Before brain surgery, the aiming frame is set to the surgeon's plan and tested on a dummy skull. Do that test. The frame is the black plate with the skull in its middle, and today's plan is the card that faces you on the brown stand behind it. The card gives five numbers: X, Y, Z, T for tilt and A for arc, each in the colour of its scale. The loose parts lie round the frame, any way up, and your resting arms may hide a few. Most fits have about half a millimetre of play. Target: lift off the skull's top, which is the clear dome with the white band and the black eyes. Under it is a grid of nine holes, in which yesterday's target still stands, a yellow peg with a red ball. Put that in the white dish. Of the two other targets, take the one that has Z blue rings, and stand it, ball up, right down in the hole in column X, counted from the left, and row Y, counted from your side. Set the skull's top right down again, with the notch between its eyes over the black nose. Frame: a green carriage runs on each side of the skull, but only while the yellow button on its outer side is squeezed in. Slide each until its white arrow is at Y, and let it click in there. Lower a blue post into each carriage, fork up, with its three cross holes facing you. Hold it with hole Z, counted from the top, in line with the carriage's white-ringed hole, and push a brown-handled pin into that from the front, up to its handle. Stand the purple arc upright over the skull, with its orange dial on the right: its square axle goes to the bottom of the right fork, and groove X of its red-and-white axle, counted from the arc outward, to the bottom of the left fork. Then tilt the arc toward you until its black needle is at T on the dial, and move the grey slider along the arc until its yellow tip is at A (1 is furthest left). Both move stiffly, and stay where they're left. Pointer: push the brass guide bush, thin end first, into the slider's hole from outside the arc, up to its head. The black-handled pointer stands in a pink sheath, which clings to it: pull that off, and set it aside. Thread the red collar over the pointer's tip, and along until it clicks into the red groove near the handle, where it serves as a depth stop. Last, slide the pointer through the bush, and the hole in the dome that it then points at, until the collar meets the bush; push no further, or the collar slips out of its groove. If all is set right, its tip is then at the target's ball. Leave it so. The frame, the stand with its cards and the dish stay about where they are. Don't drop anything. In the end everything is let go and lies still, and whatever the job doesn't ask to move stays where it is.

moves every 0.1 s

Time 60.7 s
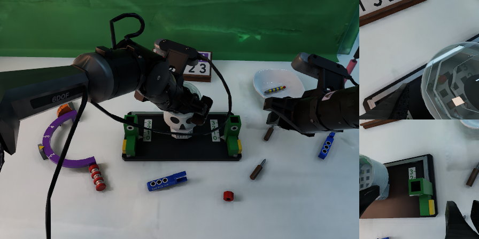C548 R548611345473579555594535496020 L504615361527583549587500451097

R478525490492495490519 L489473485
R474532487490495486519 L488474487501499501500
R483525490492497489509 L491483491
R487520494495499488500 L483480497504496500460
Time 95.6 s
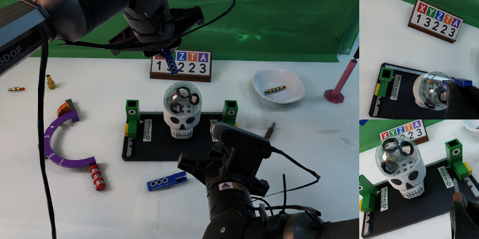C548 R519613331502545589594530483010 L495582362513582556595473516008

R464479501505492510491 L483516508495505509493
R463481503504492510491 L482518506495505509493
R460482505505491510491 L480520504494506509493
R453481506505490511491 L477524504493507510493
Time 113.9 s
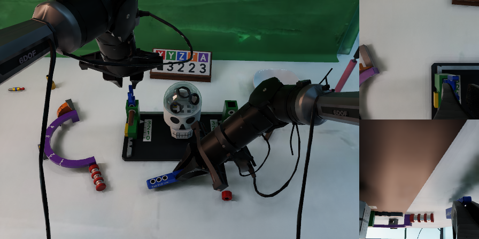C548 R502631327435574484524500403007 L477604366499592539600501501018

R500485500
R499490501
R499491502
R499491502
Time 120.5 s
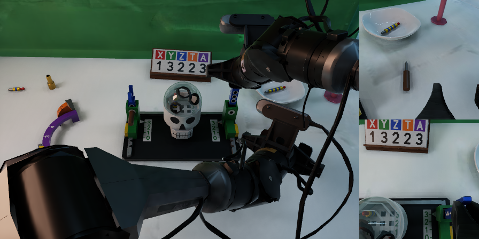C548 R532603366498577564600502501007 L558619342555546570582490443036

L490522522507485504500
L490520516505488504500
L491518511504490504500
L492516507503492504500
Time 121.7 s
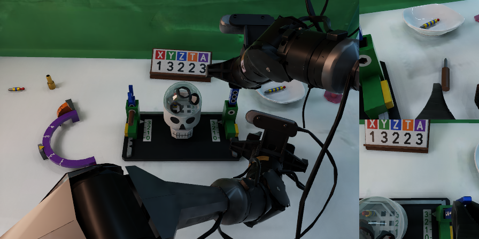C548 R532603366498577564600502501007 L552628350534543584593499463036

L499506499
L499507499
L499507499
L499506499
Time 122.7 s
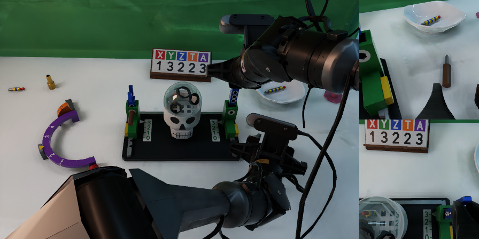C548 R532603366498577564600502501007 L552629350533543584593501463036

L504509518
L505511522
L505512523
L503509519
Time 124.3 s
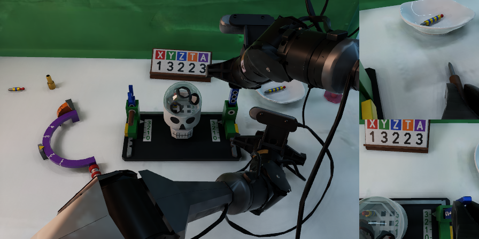C548 R532603366498577564600502501007 L556634358533543584593501463010

L500500500500500500490
L500495500
L500489500
L500482500
L500475500
L500478500
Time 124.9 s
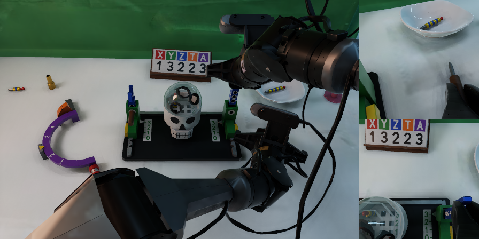C548 R532603366498577564600502501007 L556631358533544584593502463010

L500484500
L500490500
L500493500
L500493500
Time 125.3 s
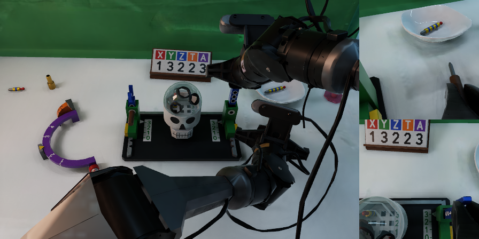C548 R532603366498577564600502501007 L556629358533544584593501463010

L500493500
L500494500
L500496500
hold
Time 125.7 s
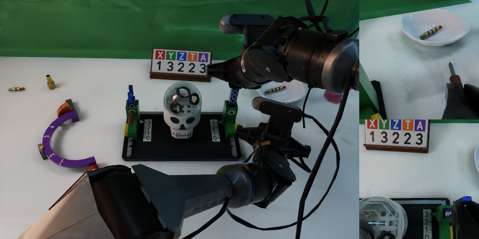C548 R532603366498577564600502501007 L556627358533543584593501463010

hold
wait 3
L494502493498499499491
L488505485496499499491
L480501478495497496491
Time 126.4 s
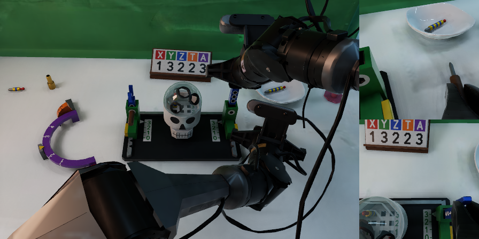C548 R532603366498577564600502501007 L553629356532546583593501464010

L475495473495496494491
L478492473496496493491
L479479472498495488491
L478469472499494483491
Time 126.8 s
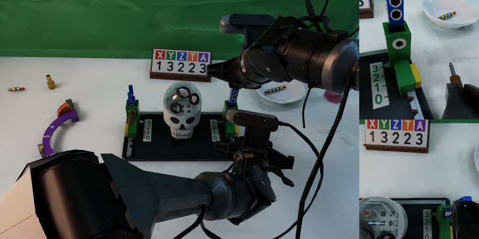C548 R532603366498577564600502501007 L543626347531549582595490470010

L482462477501493479491
L487459482502493478491
L492463489503493478491
L494468493503493478491
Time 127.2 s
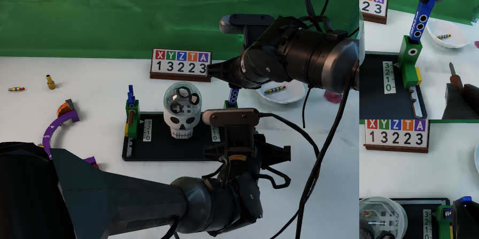C548 R532603366498577564600502501007 L538613342535540585592467478010

L495476498503492478491
L496483501502492479491
L493500506500490480491
L490514510499489481491
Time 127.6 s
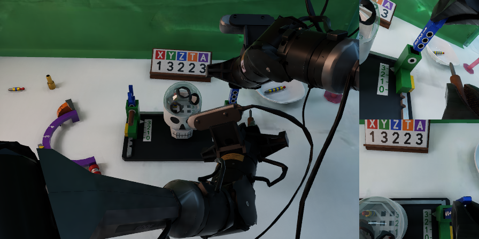C548 R532603366498577564600502501007 L535609342534532588583446487010

L492516509499492488491
L492524508499494494491
L492525507499495497491
L492525506499496498491
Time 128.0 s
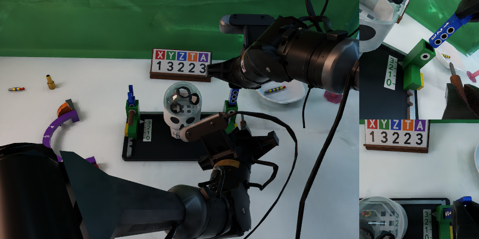C548 R532603366498577564600502501007 L534614344531531590579438494010

L493523505499496498491
L494519505500497499491
L496514507
L497510508
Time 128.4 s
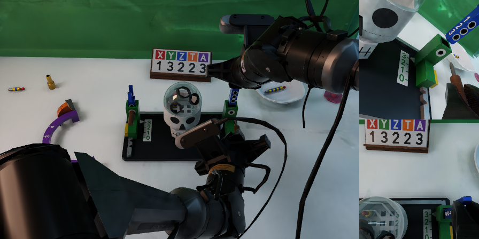C548 R532603366498577564600502501007 L531619346529532590577436498010

L498507510
L500506510
L501505510500500500491
L502505508
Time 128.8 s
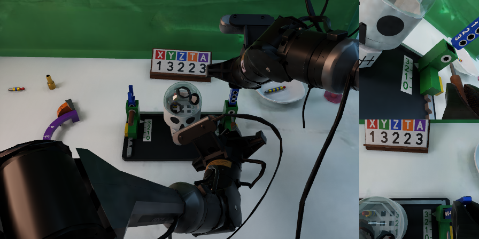C548 R532603366498577564600502501007 L530620348528532591577436499010

L503506505
L503506503
L503506501
L503506501
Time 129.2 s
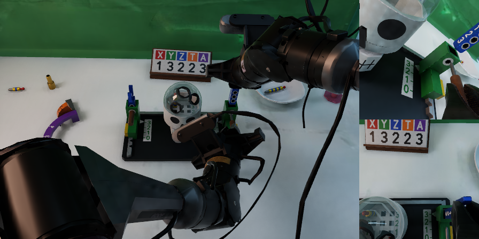C548 R532603366498577564600502501007 L530620350527532591577436500010

L503505501
L502505501
L502504501
L501502500
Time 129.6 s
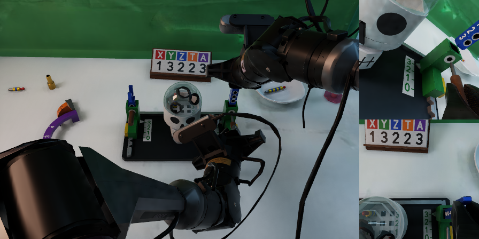C548 R532603366498577564600502501007 L531621350528533590577437499010

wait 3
R500502501
R500505501
R500505501
R500504501
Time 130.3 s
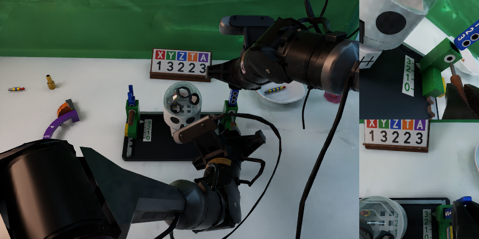C548 R532604366498577564600502502007 L531621350528533590577437499010

R499503501
hold
hold
hold
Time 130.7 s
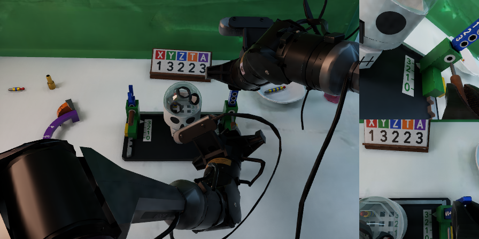C548 R532604367498577564600502502007 L531621350528533590577437499010

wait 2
R500501500
R500502500
R500503499
R501504499
R500504500
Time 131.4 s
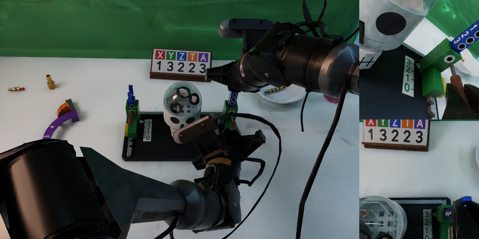C548 R532605366498577564600502502007 L531621350528532590577437499010

R500503500
R500502500
hold
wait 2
R500505500
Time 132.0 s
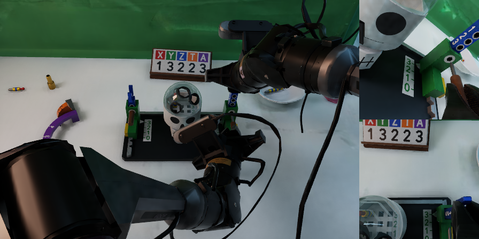C548 R532606367498577564600502502007 L531621350528532590577437499010

R500508500
R500511500
R500512500
R499511500500501499493
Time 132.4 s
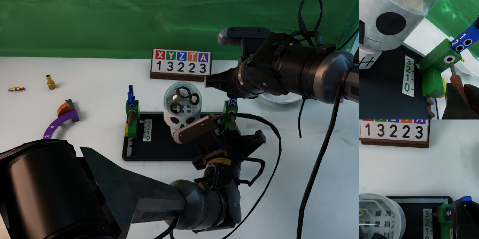C548 R532610366498577564600502501007 L531621350528532590577437499010

R500509500
R499507500
R500507500
R500507500
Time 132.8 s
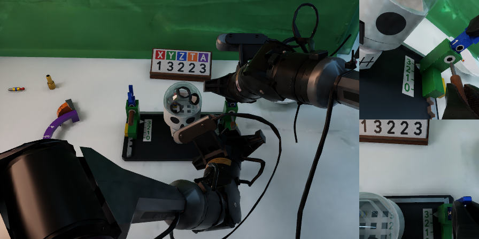C548 R532612366499577564600501501007 L531621350528532590577437499010

R500507500
R500504500
hold
hold
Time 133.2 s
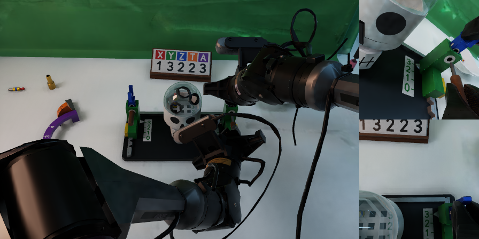C548 R532614366499577564600501501007 L531621350528532590577437499010

hold
L500501502
L500501504500499500491
L501501504
L502500505
L501499504
L501500503
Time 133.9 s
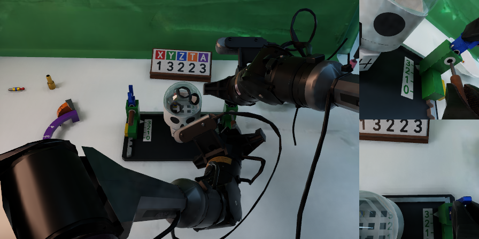C548 R532614366499577564600501501007 L531621351528532591577436499010

hold
hold
hold
hold
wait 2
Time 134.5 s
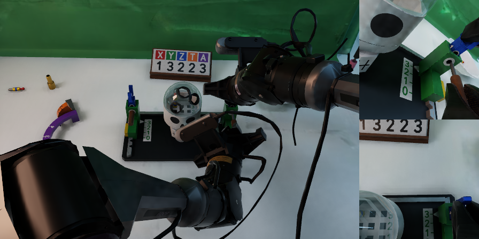C548 R532614366499577564600501501007 L531621351527532591577436499010

hold
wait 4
L500499501
L499499502
L499499503
